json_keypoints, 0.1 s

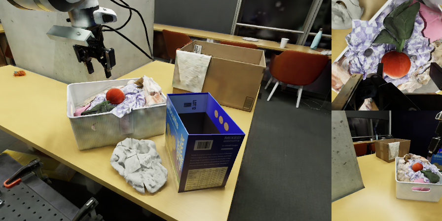R 613 102 281, 17 3 -99, -17 99 0, 71. Camera 174 -438 542, 74 43 -51, 54 -84 7
{"arm": {"points": [592.1, 98.8, 398.8, 620.2, 57.0, 280.7, 604.8, 146.6, 280.4]}}

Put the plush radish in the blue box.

{"arm": {"points": [602.5, 98.8, 356.6, 632.2, 58.0, 238.6, 613.5, 147.1, 238.2]}}
